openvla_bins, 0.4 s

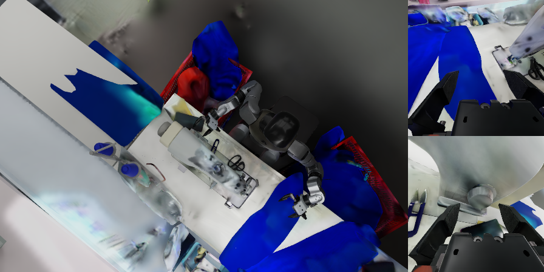R -24 -27 1360, -71 67 23, -70 -60 -39, 70. L 394 353 1242, -70 48 52, -51 -85 9, 82. Camera 1451, 0 -17 -98

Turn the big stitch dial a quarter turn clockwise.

122 134 128 128 127 128 215 128 128 128 128 128 128 255
